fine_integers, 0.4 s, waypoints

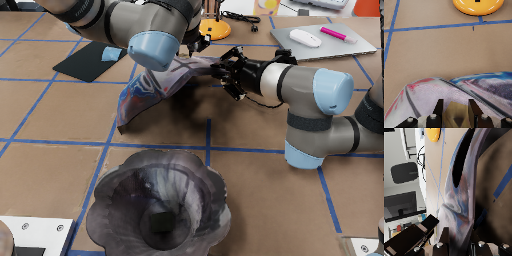R 507 -15 87, 67 66 -34, -33 -15 -93, 22. L 572 74 99, 57 5 -82, -3 -100 -8, 30. Camera -68 11 481, 68 5 -73, 6 -100 -1
50680,-1457,8660,-17456,8669,-4504,2180,57162,7439,9915,-29361,757,-9081,3039

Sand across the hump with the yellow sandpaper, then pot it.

50680,-1457,8660,-17494,8718,-4468,33,58055,6167,9048,-29055,808,-8190,71
